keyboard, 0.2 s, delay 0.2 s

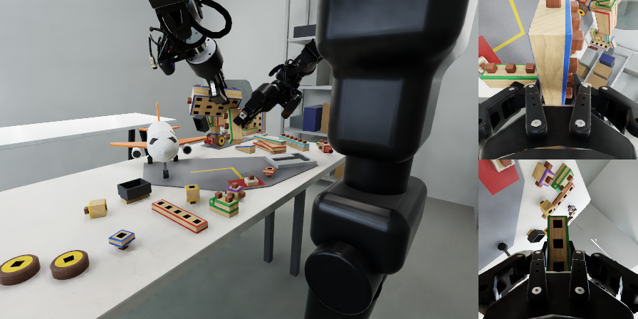R -7 122 720, -61 46 -65, 25 -66 -71, 32. L -40 43 731, 26 61 75, -11 -75 65, 44. Camera 296, 0 29 96, 100 0 0

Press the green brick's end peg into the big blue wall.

R> f1 x32 L> x44
